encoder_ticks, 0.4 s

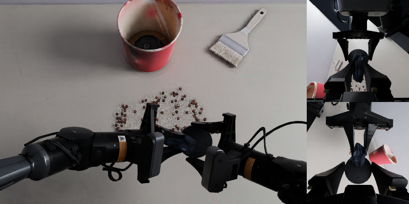R joints 26 66 -15 -68 -27 7, 204 -94 154, 47 71 -52, 81 -13 57, 74. L joints -47 91 -38 63 -33 -5, 198 -55 172, 16 -88 -45, -82 13 -55, 25. Camera -2 -8 850, 40 1 -92, 0 -100 -1
2346,2794,1879,1274,1741,2132,74,1513,3086,1612,2764,1675,1991,25

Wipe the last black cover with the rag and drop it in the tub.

2350,2871,1793,1322,1767,2136,32,1522,3005,1648,2853,1685,1887,0
